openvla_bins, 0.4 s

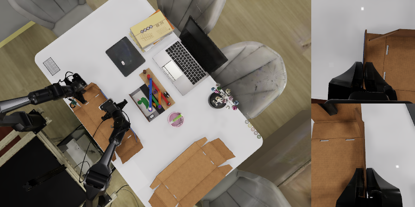R -250 5 1036, -43 -45 78, 78 -62 8, 3. L -406 -73 1015, 15 -11 98, 63 78 -1, 2. Camera 1063, 0 -9 -100

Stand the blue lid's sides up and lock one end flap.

127 127 128 128 128 128 0 127 127 128 128 128 128 0
